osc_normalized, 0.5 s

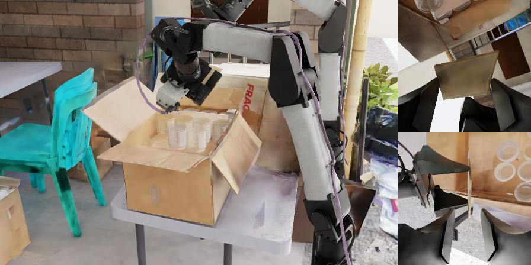R 344 -142 443, 56 41 -72, 0 -87 -49, 38. L 370 -94 377, 12 -76 -64, 90 -20 40, 76. Camera 72 996 693, 25 -89 -39, -96 -27 -1

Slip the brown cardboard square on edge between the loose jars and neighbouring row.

[0.080, 0.036, -0.090, 0.004, 0.047, 0.000, 0.15, 0.001, -0.007, 0.002, -0.006, 0.005, 0.005, -0.61]
